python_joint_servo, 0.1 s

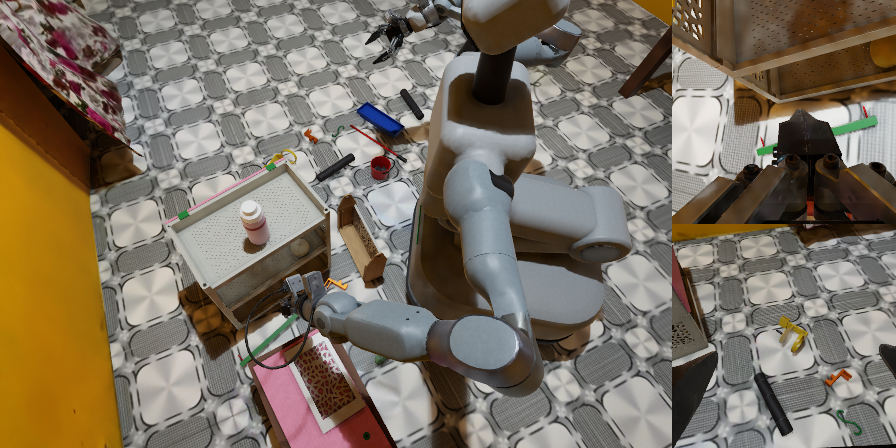R joints -134 51 111 123 52 -32 -51, 302 -449 534, 77 31 -57, 39 -92 2, 101. L joints 38 10 33 -112 -47 8 9, 424 395 334, 60 -24 -76, -70 -63 -35, 0. Camera 208 707 1366, 9 -49 -87, -98 -18 0
right.servo_j([-2.337, 0.895, 1.932, 2.148, 0.914, -0.561, -0.885])
right.gripper.move(0.101)
left.servo_j([0.656, 0.180, 0.572, -1.960, -0.826, 0.132, 0.160])
left.gripper.move(0.000)

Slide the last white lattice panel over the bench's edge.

left.servo_j([0.621, 0.219, 0.562, -1.914, -0.847, 0.106, 0.190])
